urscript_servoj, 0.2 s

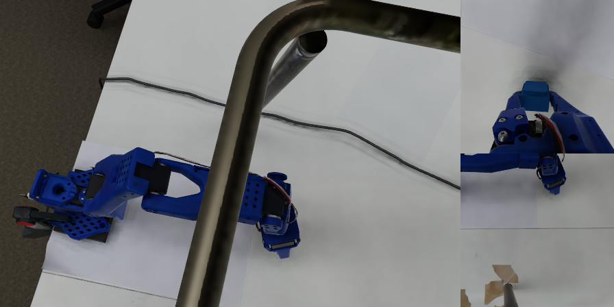R joints -4 36 -24 69 -71, 279 11 31, 15 -3 -99, -35 93 -8, 31. Camera 231 -113 688, -8 34 -94, 98 22 0
servoj([-0.0758, 0.6239, -0.4242, 1.2079, -1.2341])
rq_move(187)

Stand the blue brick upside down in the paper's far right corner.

servoj([-0.0324, 0.2687, 0.0952, 0.8621, -1.2926])
rq_move(255)
